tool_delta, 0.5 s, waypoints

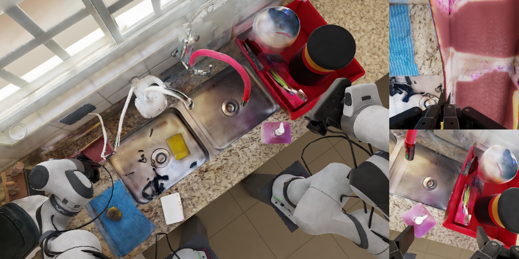R 379 773 195, -10 90 42, 59 -29 76, 88. L -409 1081 13, 9 99 10, -57 -3 82, 3. Camera 1214, 0 99 16, 100 0 0

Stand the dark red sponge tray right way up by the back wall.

R435592492509489528501 L504575559503501499497
